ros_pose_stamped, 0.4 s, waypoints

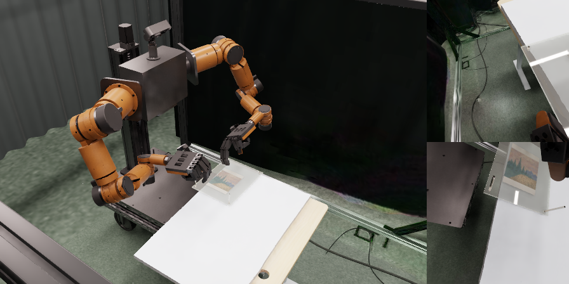R 355 -174 165, 27 43 -86, -89 46 -5, 34, tips -94 -77 145, -94 -112 149, -68 -127 146, -37 -90 42, -19 -109 34. L 348 166 67, 30 3 -95, 41 -91 10, 131, tips -95 53 164, -164 192 133, -141 215 130, -37 91 42, -19 109 35. Camera 1210 -1358 1351, -46 68 -56, 83 56 0
right_pose: {position: {x: 0.3549, y: -0.1742, z: 0.1649}, orientation: {x: -0.506, y: 0.822, z: 0.115, w: 0.234}}
right_gripper: {position: 0.0337}
right_thumb: {thumb_x: -0.0939, thumb_y: -0.0775, thumb_z: 0.1452}
right_index: {index_x: -0.0937, index_y: -0.1116, index_z: 0.1486}
right_middle: {middle_x: -0.0681, middle_y: -0.1265, middle_z: 0.1461}
right_ring: {ring_x: -0.0373, ring_y: -0.0902, ring_z: 0.0422}
right_little: {little_x: -0.0194, little_y: -0.1093, little_z: 0.0340}
left_pose: {position: {x: 0.3478, y: 0.1663, z: 0.0671}, orientation: {x: 0.965, y: 0.213, z: 0.152, w: 0.018}}
left_gripper: {position: 0.1309}
left_thumb: {thumb_x: -0.0951, thumb_y: 0.0533, thumb_z: 0.1636}
left_index: {index_x: -0.1645, index_y: 0.1917, index_z: 0.1327}
left_middle: {middle_x: -0.1405, middle_y: 0.2146, middle_z: 0.1299}
left_ring: {ring_x: -0.0372, ring_y: 0.0908, ring_z: 0.0424}
left_little: {little_x: -0.0186, little_y: 0.1091, little_z: 0.0347}

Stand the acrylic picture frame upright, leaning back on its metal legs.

right_pose: {position: {x: 0.4278, y: -0.2213, z: 0.2187}, orientation: {x: -0.497, y: 0.807, z: 0.135, w: 0.290}}
right_gripper: {position: 0.0329}
right_thumb: {thumb_x: -0.0937, thumb_y: -0.0776, thumb_z: 0.1450}
right_index: {index_x: -0.0938, index_y: -0.1119, index_z: 0.1486}
right_middle: {middle_x: -0.0683, middle_y: -0.1268, middle_z: 0.1462}
right_ring: {ring_x: -0.0372, ring_y: -0.0903, ring_z: 0.0427}
right_little: {little_x: -0.0194, little_y: -0.1096, little_z: 0.0344}
left_pose: {position: {x: 0.3531, y: 0.1713, z: 0.0418}, orientation: {x: 0.965, y: 0.122, z: 0.196, w: 0.126}}
left_gripper: {position: 0.1304}
left_thumb: {thumb_x: -0.0948, thumb_y: 0.0531, thumb_z: 0.1637}
left_index: {index_x: -0.1642, index_y: 0.1914, index_z: 0.1327}
left_middle: {middle_x: -0.1400, middle_y: 0.2140, middle_z: 0.1301}
left_ring: {ring_x: -0.0370, ring_y: 0.0907, ring_z: 0.0431}
left_little: {little_x: -0.0184, little_y: 0.1091, little_z: 0.0352}
